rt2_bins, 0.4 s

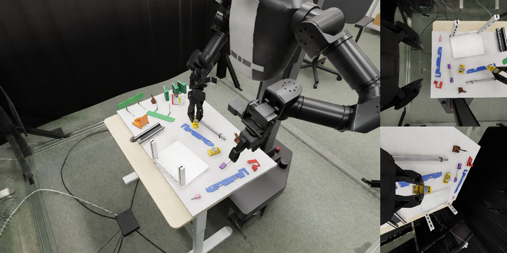R 245 -119 88, 52 64 -56, 81 -17 56, 28. L 279 257 203, 0 -14 -99, -100 0 0, 92. Camera 788 645 964, -40 -59 -70, -83 56 0

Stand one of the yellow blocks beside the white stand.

0 143 137 128 162 139 84 255 128 128 128 128 128 128 0
